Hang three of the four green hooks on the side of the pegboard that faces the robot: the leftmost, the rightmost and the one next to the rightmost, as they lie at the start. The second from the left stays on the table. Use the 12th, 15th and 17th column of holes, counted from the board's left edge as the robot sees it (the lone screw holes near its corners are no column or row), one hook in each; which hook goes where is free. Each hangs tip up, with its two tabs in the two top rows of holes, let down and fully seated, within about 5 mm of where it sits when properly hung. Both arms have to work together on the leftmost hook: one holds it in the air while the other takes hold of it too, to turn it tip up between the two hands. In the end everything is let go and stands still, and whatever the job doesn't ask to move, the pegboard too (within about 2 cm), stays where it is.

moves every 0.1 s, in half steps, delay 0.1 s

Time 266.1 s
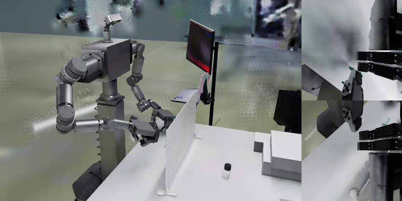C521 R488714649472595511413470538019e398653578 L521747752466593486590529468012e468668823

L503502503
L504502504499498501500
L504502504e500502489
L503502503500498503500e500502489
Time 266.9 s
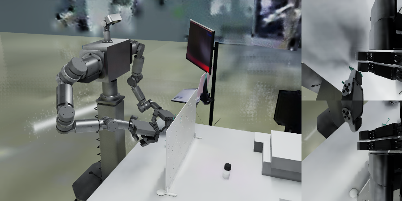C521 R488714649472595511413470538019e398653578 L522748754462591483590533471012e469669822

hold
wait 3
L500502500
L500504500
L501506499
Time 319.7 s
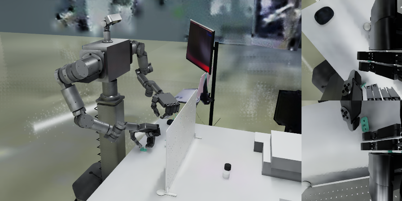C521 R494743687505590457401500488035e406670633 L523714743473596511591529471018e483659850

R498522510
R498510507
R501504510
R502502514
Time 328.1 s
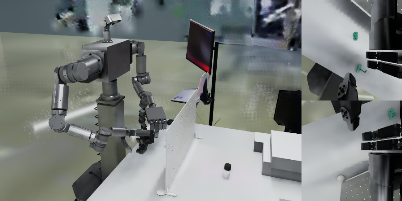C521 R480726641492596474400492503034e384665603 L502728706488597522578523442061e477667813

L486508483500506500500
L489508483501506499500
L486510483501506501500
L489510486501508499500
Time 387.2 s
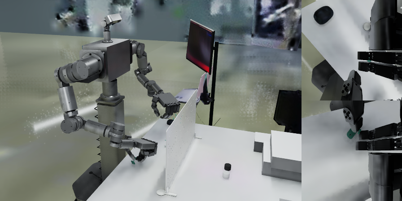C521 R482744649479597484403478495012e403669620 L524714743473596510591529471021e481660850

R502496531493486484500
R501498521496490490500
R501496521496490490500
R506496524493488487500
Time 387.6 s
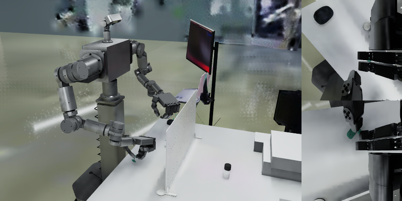C521 R482744654489597479402486487012e401669622 L524714743473596510591529471021e481660850

R505496528495486486500
R502496523495490489500
R501498521496490490500 L498502489
R503498524495488489500 L494502476
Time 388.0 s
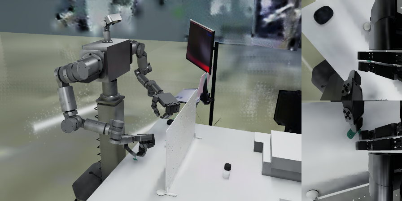C521 R483743658501597475402495479012e401670623 L524714743473596510591529471021e482660850

R505496526493488487500 L492500471501502501500e567484492
R505496526496488487500 L494502476e563486491
R505498526496488487500 L499504479504502499500e530498480
R505498526493488487500 L492502471
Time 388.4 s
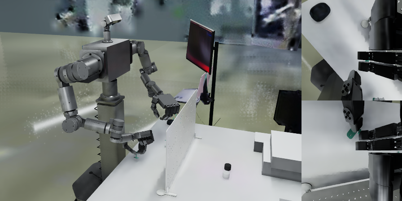C521 R484743664514595471405504469012e400670625 L523715737472595511591530471021e492658847

R505496528493488487500 L491500470501502501500
R505498526495490489500 L492502474
R503498524495490489500 L492502474
R506498527496488487500 L492502474501502501500
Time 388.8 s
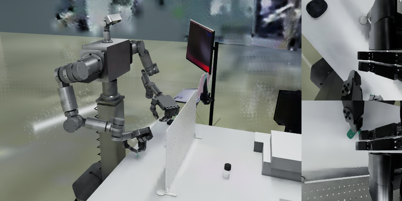C521 R485742670525591468409512461012e401670627 L521715731472595512591531471021e496659842

R506498527495486486500 L494502473
R506498524495488489500 L494502473501502501500
R506498527495490489500 L492502474
R508498529493488487500 L492502474501500501500
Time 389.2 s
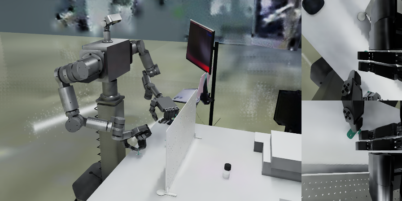C521 R486742675537587467414519453012e402670628 L520716726471595513590532470021e498660837

R506498527495488489500 L492504474503500503500
R508498526496488487500 L492504474
R508498526496488487500 L492502474501502501500
R506498527495490489500 L494504476
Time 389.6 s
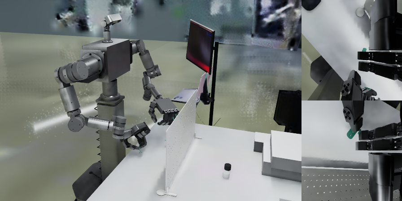C521 R488742681548582468421524444012e403670630 L518717721469594515589534470021e499660831

R508498529493490487500 L495504474
R508498529493488487500 L492506474501502501500
R505500517497492494500 L495502486
R507498516499494493500 L495500486
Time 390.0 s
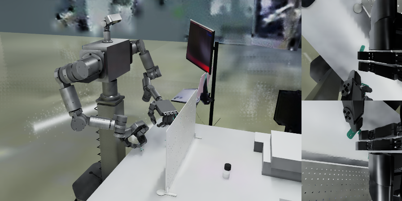C521 R489741686556577468427528438012e405670631 L516717716468594516589535469021e500661826

R508498523495490489500 L494506479501500501500
R506500527495488489500 L494506476503502503500
R509498527495488489500 L494504476
R506498519496494493500 L495502483e491506481
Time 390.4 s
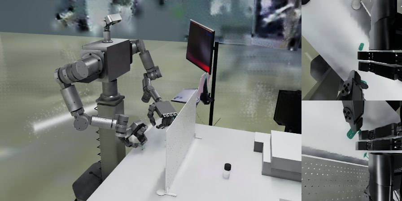C521 R490741690564571470434531432012e407669632 L516719713467593518588537470021e500661822

R506498519497494491500 L495504486501500501500e488506481
R508498523496490490500 L494506481
R509498527495488489500 L492506477501502501500
R510496529496488487500 L492508477
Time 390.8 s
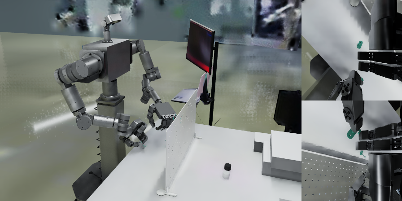C521 R492741695571565472440534427012e410669634 L514720709467592519588538470021e498662818

R506498519497492491500 L495504483501502501500
R506498519496494493500 L493504484
R509498524495492489500 L494506481503500500500
R509496527495488489500 L491508478504500502500
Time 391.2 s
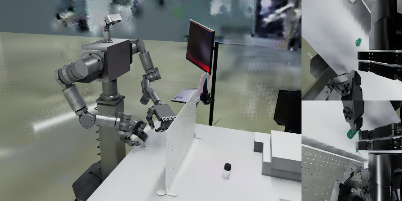C521 R494740700578557476449536422012e413668636 L513722705467592521587539469021e498662812

R509498527496488490500 L492508477503502503500
R509498522496492490500 L495506483
R504498510 L493508484501502501500
L492514480503502503500
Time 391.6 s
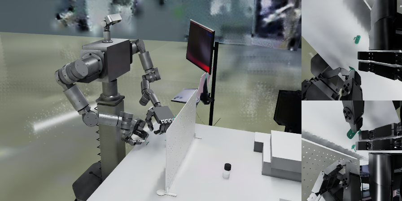C521 R495740704583552479456537418012e416667638 L511723701465591523586541469021e497661808

L491512476503502503500
L492512480
L492512483504502502500
L492514488
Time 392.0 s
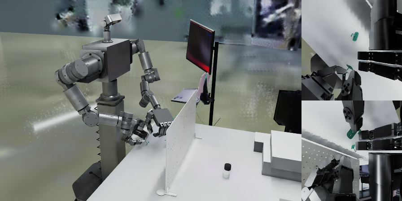C521 R495740705583552479456537418012e416667638 L510727697464590526585543469021e495660802

L493510487501502501500
L495510489503502503500
L493510490
L495508491e486500485
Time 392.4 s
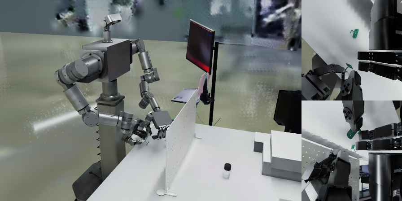C521 R495740705583552479456537418012e416667638 L508729694463589528584544468021e494659798

L497506494
L497508497503500503500
L496508498
L496506496
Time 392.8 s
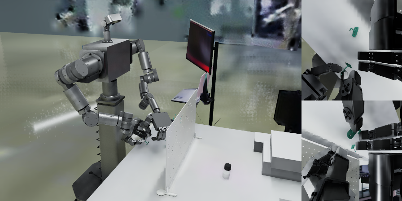C521 R495740705583552479456537418012e416667638 L507730694462588529583546469021e493659796

L497508497501502501500
L496508498
L499506499
L499504499
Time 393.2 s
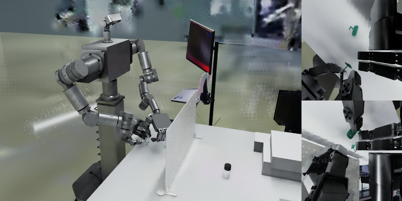C521 R495740705583552479456537418012e416667638 L507732693462588530583546468021e492659794

L499504499
L499504499501500501500
L499506499
L499504499
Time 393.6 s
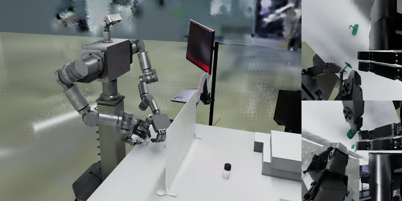C521 R495740705583552479456537418012e416667638 L507733693461587530582547469021e491659793

L499504499501502501500
L497504500
L499502499
L499504499
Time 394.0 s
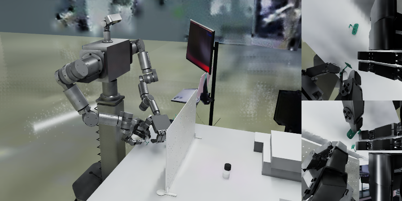C521 R495740705583552479456537418012e416667638 L506734692461587531582548468021e491658792

L499504499
L499504499
L499504499
hold
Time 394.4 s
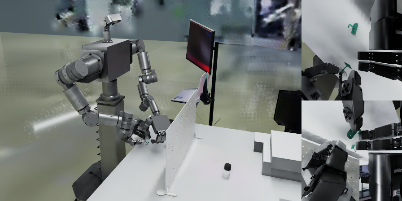C521 R495740705583552479456537418012e416667638 L506734692462587531582548468021e490658791

hold
hold
hold
L499504501503500500500e503498497
L496508504e497500497
